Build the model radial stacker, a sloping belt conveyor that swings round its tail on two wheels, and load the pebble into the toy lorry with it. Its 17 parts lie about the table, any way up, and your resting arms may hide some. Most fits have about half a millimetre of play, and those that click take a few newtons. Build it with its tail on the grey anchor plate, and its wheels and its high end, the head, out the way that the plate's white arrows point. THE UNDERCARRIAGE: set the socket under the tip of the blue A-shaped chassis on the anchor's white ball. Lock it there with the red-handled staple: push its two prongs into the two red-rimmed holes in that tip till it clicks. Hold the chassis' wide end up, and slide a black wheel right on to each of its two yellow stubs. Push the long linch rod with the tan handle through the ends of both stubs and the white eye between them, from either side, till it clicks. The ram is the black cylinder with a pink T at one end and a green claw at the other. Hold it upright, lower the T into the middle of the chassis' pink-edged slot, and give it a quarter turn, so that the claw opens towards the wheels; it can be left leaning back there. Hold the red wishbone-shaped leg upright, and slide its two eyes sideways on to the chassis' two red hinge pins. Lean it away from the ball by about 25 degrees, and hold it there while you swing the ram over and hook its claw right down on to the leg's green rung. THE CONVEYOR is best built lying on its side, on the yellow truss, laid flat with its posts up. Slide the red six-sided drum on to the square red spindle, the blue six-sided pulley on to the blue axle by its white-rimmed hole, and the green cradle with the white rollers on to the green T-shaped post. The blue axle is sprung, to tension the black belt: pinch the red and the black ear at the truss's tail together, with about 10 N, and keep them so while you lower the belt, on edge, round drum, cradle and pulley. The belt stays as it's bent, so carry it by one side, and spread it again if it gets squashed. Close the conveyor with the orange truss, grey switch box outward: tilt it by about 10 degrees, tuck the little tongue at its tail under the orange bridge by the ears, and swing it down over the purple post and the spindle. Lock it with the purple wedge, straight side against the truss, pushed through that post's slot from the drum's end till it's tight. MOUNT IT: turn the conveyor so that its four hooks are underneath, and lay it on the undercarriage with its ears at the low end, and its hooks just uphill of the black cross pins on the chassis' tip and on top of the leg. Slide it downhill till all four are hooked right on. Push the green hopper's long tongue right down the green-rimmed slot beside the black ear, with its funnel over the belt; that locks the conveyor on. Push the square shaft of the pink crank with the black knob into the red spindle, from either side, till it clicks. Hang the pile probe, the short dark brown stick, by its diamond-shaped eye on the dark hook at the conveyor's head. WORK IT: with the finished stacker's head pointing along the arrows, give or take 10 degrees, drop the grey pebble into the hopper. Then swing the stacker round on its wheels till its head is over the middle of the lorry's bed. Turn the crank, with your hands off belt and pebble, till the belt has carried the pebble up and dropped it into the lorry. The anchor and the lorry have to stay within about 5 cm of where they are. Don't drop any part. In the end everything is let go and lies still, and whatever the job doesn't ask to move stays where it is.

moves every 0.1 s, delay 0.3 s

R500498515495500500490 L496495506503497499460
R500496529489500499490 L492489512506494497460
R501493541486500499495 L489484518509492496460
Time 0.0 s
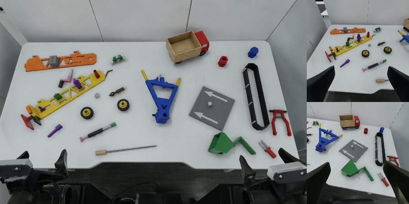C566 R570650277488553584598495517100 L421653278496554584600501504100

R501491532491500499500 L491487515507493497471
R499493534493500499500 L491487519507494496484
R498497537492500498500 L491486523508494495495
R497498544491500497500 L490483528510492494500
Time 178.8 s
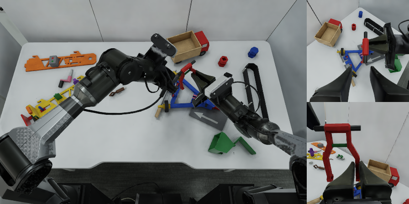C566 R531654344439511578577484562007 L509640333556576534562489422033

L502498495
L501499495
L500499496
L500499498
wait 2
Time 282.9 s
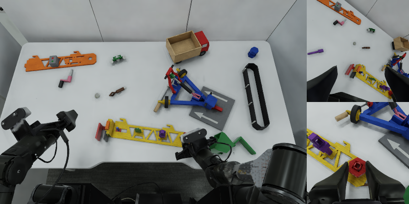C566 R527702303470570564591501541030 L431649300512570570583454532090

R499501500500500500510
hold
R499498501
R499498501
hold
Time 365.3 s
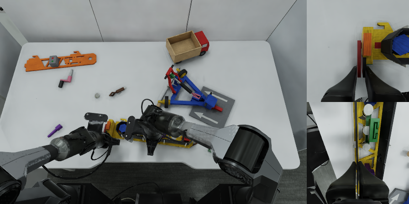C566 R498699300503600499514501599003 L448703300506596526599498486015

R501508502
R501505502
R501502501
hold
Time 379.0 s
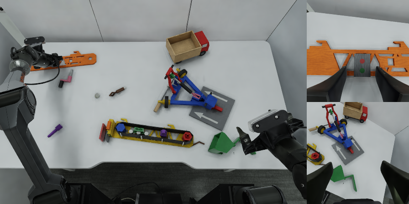C566 R569648299489571570587472541090 L382704388496587549599498512054

L501504508
L501503507
L501502507
L502500506502500501484
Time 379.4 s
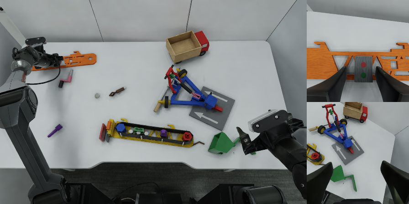C566 R569648299489571570587472541090 L381706389496587549599498512054

L502499505502500501484
L502498504502500501491
L502497504
L502498504
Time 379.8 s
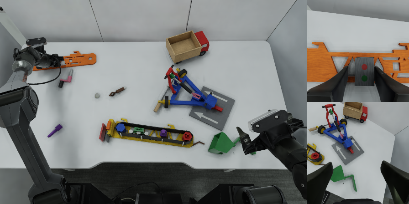C566 R569648299489571570587472541090 L381707390496587549599498512043

L502498504
L502498503502500501462
L502499502501500500462
L501500501500500500472
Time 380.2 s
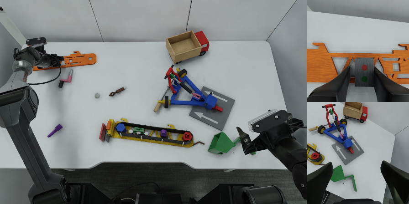C566 R569648299489571570587472541090 L381707390496587550599498512039

L500500500500500500471
L500500500500500500471
hold
hold
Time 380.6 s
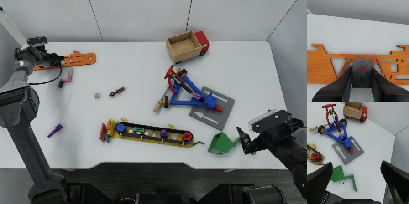C566 R569648299489571570587472541090 L382707391495586551599498512030

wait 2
L500486499
L500473499
L504458491500498500490
L508445484501495500490
L519441475501494499490
L530447468500494498490
L536461469499496498490
L538471472499498498490
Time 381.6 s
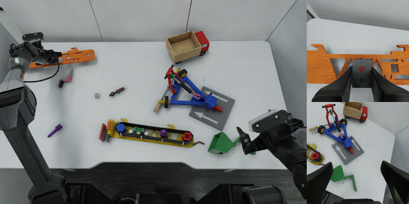C566 R569648299489571570587472541090 L383696388494586551599498515030

L537477476
L523485484
L524486485
L528486483500500500490
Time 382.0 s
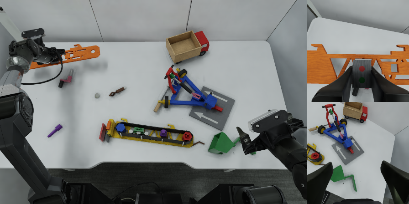C566 R569648299489571570587472541090 L395683379494586550598496519030

L533485480
L525487487
L526488487501501499490
L529489485
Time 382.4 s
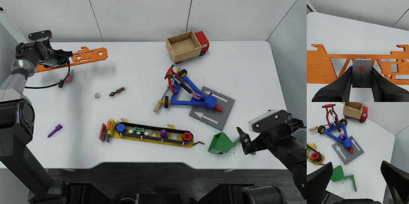C566 R569648299489571570587472541090 L404680374494587549598496519030

L534488481501502499490
L525490487
L526491487501502500490
L529492484501502500490
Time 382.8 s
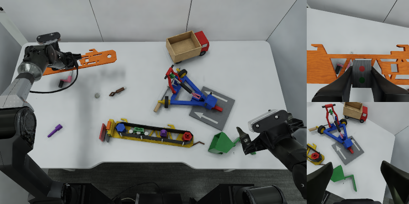C566 R569648299489571570587472541090 L414678369496587548598495518030

L533491480501502500490
L525492486
L524493485501503499490
L527494482501503499490
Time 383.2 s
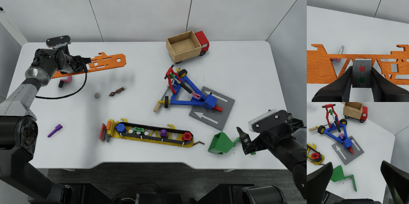C566 R569648299489571570587472541090 L424676363498588548599494515030

L532494477501504499490
L525494484501503500490
L524495484502503500490
L526496481502503500490
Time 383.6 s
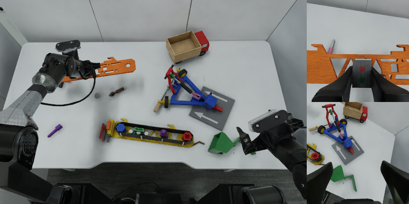C566 R569648299489571570587472541090 L433675357500588548599493512030

L531496475501504499490
L523496482501503499490
L523496482501503499490
L525497479501504499490
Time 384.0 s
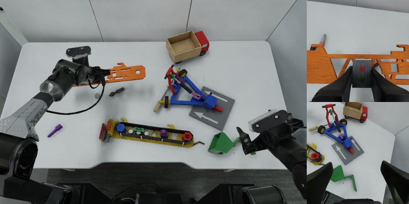C566 R569648299489571570587472541090 L443674351503588548599493508030

L529498473501504499490
L521498481501503499490
L521498480502503499490
L524499477502505499490
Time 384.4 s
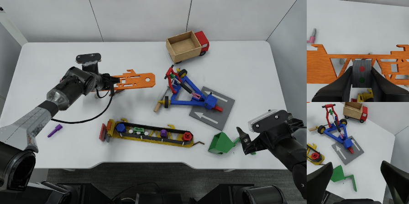C566 R569648299489571570587472541090 L452674344506588547600492503030

L528500472502506499490
L520499480501504499490
L519499479501504499490
L522500475501504499490
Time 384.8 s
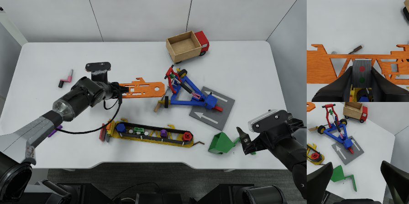C566 R569648299489571570587472541090 L460675336509588547600491498030

L526501469501505499490
L518500478501504499490
L517501478502504499490
L519501474502505498490
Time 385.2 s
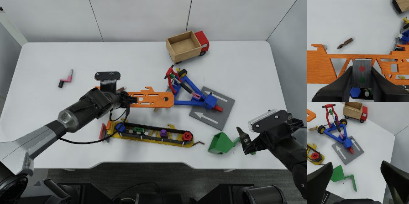C566 R569648299489571570587472541090 L468675328512588547599490493030

L524503468501505498490
L517501477501504498490
L517502478501503498490
L519504475502503498490
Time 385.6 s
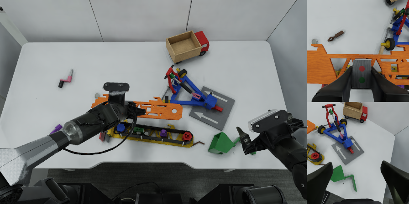C566 R569648299489571570587472541090 L475677320516587546599489488030

L522505472502503498490
L517504478501502498490
L515507487501499497490
L513511493501497498490
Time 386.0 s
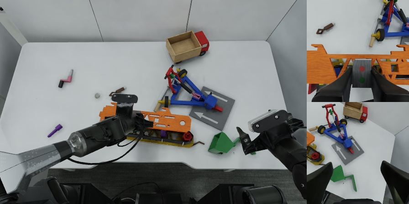C566 R569648299489571570587472541090 L481678311520587546598487483030

L512514495501496498490
L509514496500496499490
L504513498
L500512500
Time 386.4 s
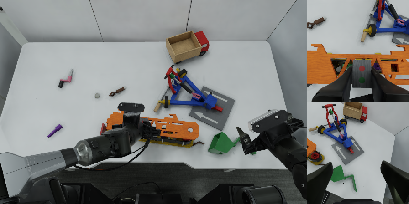C566 R569648299489571570587472541090 L487680306523585547597483484030

L497512500
L496512500
L495512501
L496511501
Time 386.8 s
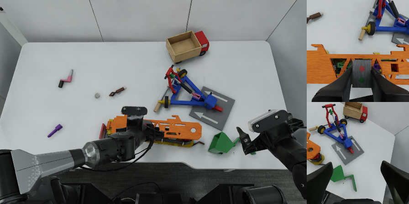C566 R569648299489571570587472541090 L489684305523585548597481487030

L496508501
L496505501
L496504502
L496503502
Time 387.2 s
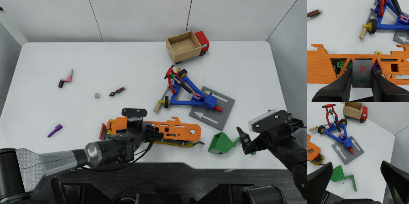C566 R569648299489571570587472541090 L489686305523585548597481487030

L496503502
L496503501
L497503501
L497502501
L498501501
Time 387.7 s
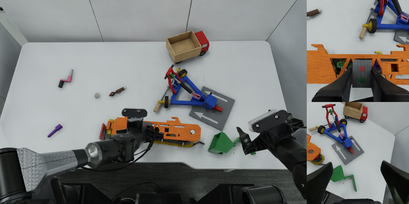C566 R569648299489571570587472541090 L489687305523585548597481486030

hold
hold
L499500501
L500500502501500501490
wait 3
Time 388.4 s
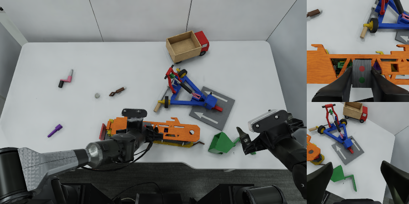C566 R569648299489571570587472541090 L489687305522585548597482486030

hold
hold
hold
hold
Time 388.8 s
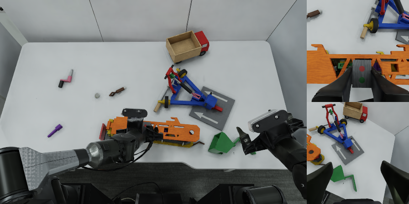C566 R569648299489571570587472541090 L489688305522585548597483486030

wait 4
L500502501
L499505501
L499507500
L499509499
L498509498
L495508498499501501490
L493506498
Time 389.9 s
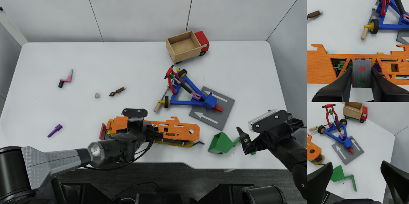C566 R569648299489571570587472541090 L489688306521585549598483486030

L492505498499501502490
L493504498
L494503498
L495503498
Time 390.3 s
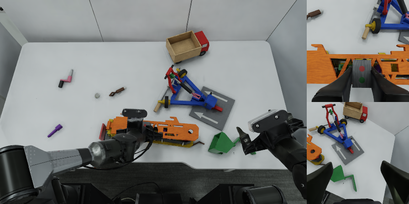C566 R569648299489571570587472541090 L488690306521585549598484487030

L496503498
L496503498
L496503498
L496502499
L498501499
hold
L501499499
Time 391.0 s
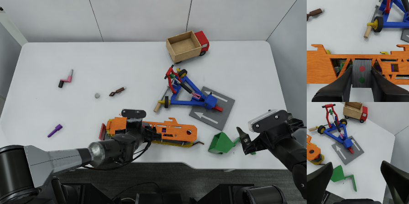C566 R569648299489571570587472541090 L487691306520585548598485486030

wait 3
L502502500501500502490
L503505500501500505490
L502506501501500506490
L503505501501500505490
L502503501501499503490
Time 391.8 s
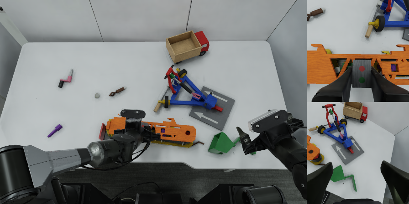C566 R569648299489571570587472541090 L486691306519585548598486485030

L502501501
L502501502
L502501502
L502501502
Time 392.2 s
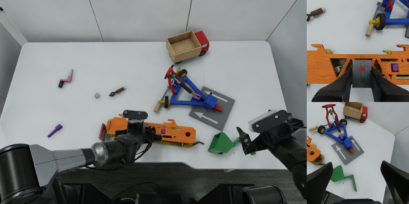C566 R569648299489571570587472541090 L486692306516586549598490485030

hold
hold
hold
hold
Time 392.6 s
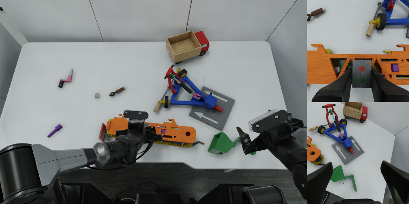C566 R569648299489571570587472541090 L487692306515586549599491486030

hold
L500502500500501503490
L500505500501501505490
L500508499501501507490
L499509499501500507490
L499506499501500505490
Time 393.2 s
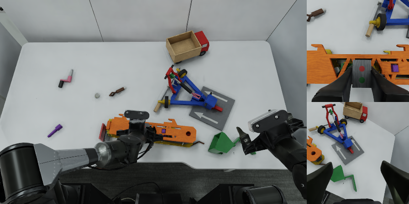C566 R569648299489571570587472541090 L487693306514586549599492486030

L499503500
hold
hold
hold
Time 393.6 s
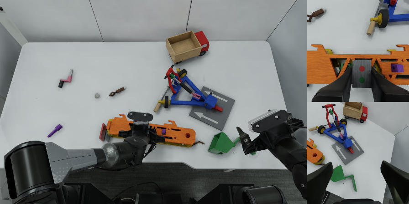C566 R569648299489571570587472541090 L487695306509586550599498485030

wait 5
L499500499500500500514
L499501499500500500512
L499501500500500500510
hold
hold
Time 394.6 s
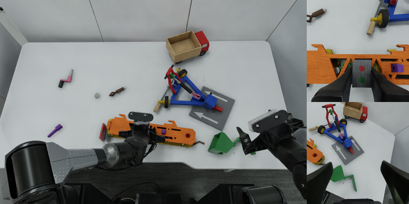C566 R569648299489571570587472541090 L487695306508586551599499485035

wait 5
L499493494
L498485490
L498477486
L497473485
L492476485499504502500
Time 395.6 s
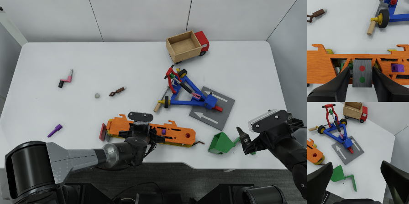C566 R569648299489571570587472541090 L487694305508586551599499485040

L488478486499509503500
L477482488498514506490
L466486489496517509490
L459491496495515510494
